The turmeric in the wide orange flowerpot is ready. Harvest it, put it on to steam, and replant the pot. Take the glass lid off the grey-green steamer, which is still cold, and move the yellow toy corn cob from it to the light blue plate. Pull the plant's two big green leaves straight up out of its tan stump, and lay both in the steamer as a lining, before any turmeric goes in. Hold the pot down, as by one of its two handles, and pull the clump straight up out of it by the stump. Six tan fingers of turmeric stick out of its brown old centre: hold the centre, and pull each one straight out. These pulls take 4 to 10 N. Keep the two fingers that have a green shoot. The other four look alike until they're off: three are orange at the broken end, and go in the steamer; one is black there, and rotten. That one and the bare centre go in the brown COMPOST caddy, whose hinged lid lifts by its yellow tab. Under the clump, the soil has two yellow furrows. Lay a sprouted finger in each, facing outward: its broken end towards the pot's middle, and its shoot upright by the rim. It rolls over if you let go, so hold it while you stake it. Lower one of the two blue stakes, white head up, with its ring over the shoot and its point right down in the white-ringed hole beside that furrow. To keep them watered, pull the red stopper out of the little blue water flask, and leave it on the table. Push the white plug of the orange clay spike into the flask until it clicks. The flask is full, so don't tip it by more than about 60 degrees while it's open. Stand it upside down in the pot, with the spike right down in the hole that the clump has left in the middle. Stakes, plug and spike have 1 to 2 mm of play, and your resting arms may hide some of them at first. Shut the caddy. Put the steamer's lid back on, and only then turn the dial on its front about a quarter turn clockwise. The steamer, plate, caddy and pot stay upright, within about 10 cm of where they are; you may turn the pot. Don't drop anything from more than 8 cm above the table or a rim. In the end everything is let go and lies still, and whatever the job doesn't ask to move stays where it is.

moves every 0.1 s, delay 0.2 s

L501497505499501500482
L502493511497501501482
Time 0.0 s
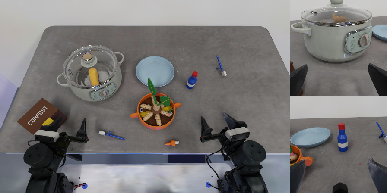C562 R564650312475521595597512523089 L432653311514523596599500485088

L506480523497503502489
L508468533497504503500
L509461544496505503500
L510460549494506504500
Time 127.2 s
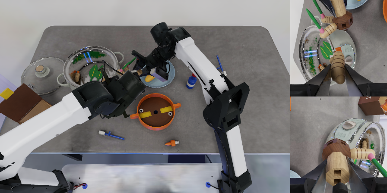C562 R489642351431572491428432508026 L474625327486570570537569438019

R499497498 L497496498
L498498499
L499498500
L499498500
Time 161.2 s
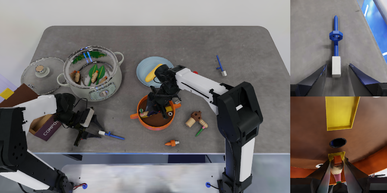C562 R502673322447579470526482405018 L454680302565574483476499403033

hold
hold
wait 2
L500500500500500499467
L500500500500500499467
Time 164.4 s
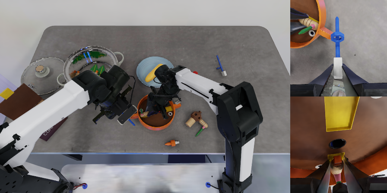C562 R502673322447579470526482405018 L476649316512598518427521435012

L513483514515510514490
L513483514515510514490
L514483514515510514490
L515483513515510514490
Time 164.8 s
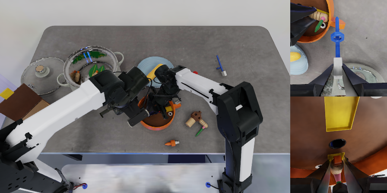C562 R502673322447579470526482405018 L482643320499594535415518450012

L516490512514509513490
L516496511513508512490
L511499508509505508490
L510500507507503505490
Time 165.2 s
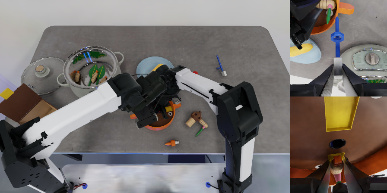C562 R502673322447579470526482405018 L489638324488585551406508466012

L509502507506503504490
L510504506506503503490
L508503505506502503490
L506502504505501502490
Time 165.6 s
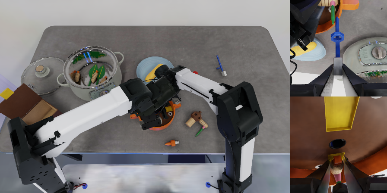C562 R502673322447579470526482405018 L493639325485581557404503471012

L506502504504501502490
L506503504504501502490
L506503504504502502490
L504501503504501502490
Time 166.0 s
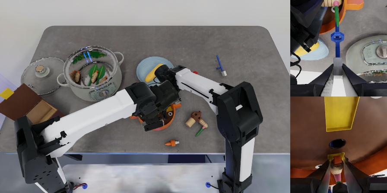C562 R502673322447579470526482405018 L495641326484578560404502473012

L502499503503500501490
L501499503
L501498503
L501498503
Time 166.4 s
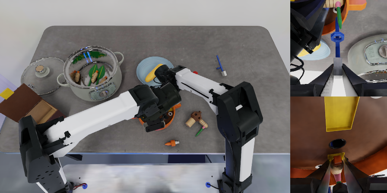C562 R502673322447579470526482405018 L496642326484577562403500475012

L500498503
L501499502
L501499501
hold
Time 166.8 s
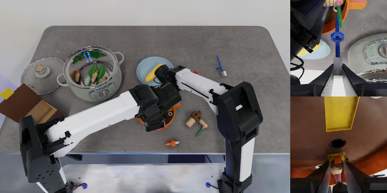C562 R502673322447579470526482405018 L496642327484576562403500474012

hold
hold
L500500501500502500490
L500501501500505500490
L500502501500510501490
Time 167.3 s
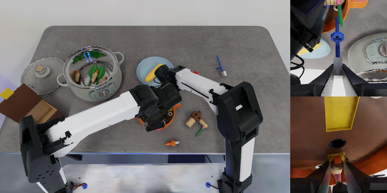C562 R502673322447579470526482405018 L496642327484576563403501474012

L500502501499514500490
L501505501499515500490
L502506502499515500490
L503510501499511500490
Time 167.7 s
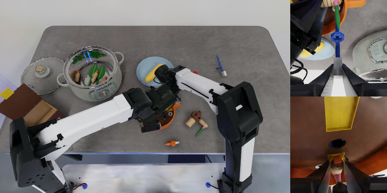C562 R502673322447579470526482405018 L496643327489576564401500484012

L502511501500506500490
L502513501
L501514501500499500490
L501509501
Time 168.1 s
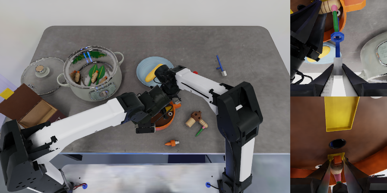C562 R502673322447579470526482405018 L496647327497576565400499497012

L499509501
L499509501500498499490
L499510500
L500506500
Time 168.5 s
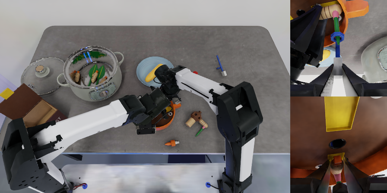C562 R502673322447579470526482405018 L496650327497576565400499496012

L500506500500498500490
L500507500
L500508500
L499507500500499500490
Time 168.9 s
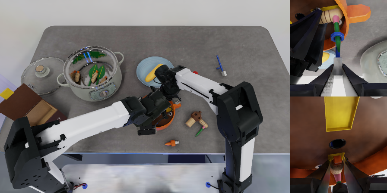C562 R502673322447579470526482405018 L496653327496576564400499494012

L499506500
L499503500
L500502500
L500503500
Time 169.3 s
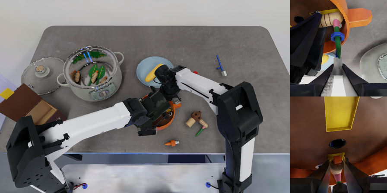C562 R502673322447579470526482405018 L496655327495576565400500493012

L500503500
L500502500
L500502500
L500502500
L500502499
L499502500
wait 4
R499499499499499500514 L500502499499499500533
R499499499499499500512 L500501499499499500533
R499500500500499500510 L500500499500500500525
L500494501502500499507
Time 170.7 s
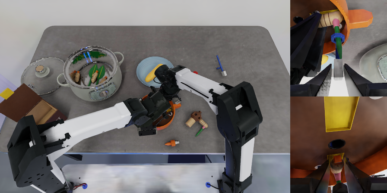C562 R502673322447579470526482405020 L496655328494576565400500492018

L501494501
L501495501
L501497501
R502497502 L501493498
